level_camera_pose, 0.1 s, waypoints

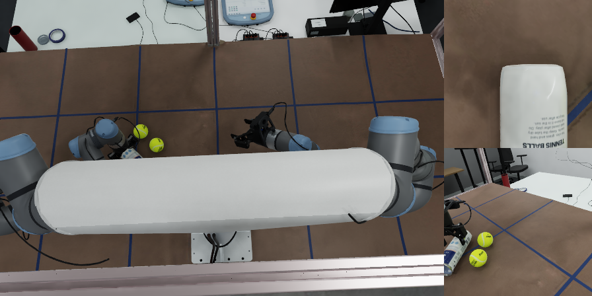R 45 1299 547, -69 55 47, 63 12 77, 87. L -466 1532 519, 0 100 0, 68 0 73, 87. Camera 1587, -1 94 33, 100 2 0
R511825387431555547563512577087 L383883380500600500568500573087

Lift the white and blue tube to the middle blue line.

R511825387432556547563512577087 L383890380500600500568500573088
